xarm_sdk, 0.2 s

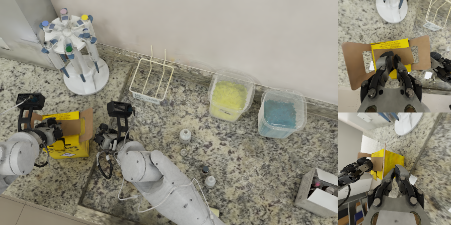R 459 268 134, 39 76 -52, 38 -64 -67, 0. L 431 383 158, 63 2 -77, 24 -96 17, 0. Camera 173 -39 1146, 37 11 -92, 28 -96 0
right.set_servo_cartesian([458.8, 267.9, 134.0, -127.7, -32.6, -4.5])
right.set_gripper_position(0)
left.set_servo_cartesian([430.6, 382.6, 157.5, 167.3, -37.6, 21.7])
left.set_gripper_position(0)

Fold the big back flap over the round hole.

right.set_servo_cartesian([458.7, 267.5, 132.5, -127.8, -32.7, -4.5])
left.set_servo_cartesian([425.9, 381.3, 149.5, 167.1, -37.3, 21.8])
